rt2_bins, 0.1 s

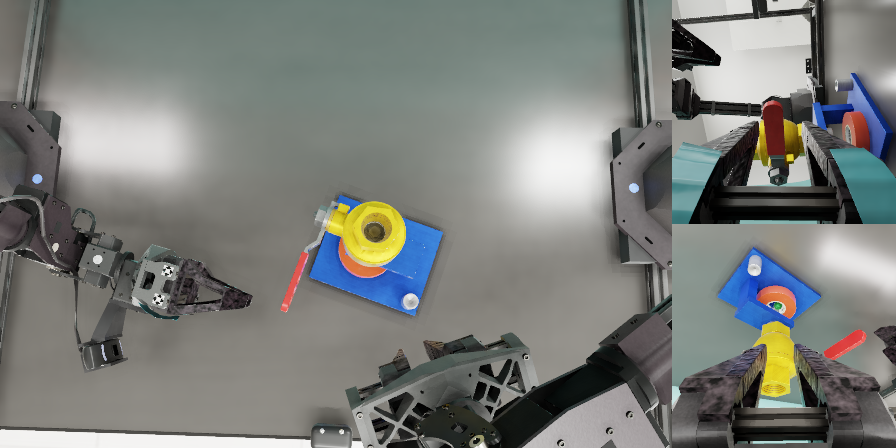R -216 -81 229, 30 10 -95, -34 94 0, 21. L -163 108 122, -26 -97 -2, 8 0 -100, 33. Camera -194 5 811, 18 -1 -98, 3 -100 1

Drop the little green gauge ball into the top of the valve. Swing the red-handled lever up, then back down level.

0 128 128 128 128 128 128 171 128 128 128 128 128 128 118
